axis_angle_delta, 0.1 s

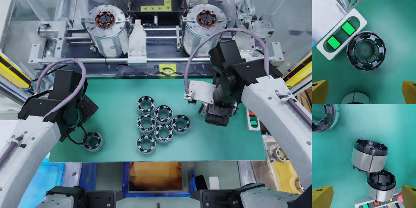R 277 -172 111, 14 -2 -99, 96 -23 14, 76. L 247 250 88, 26 25 -93, 73 -68 3, 80. Camera 52 6 722, 35 0 -94, -1 -100 0

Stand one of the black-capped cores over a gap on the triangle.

right position: 0.8 -3.2 1.1; rotation: -0.85 -0.48 -0.21 7.8; gripper: 7.6
left position: 1.2 0.0 0.9; rotation: 0.07 0.12 0.99 8.0; gripper: 8.1
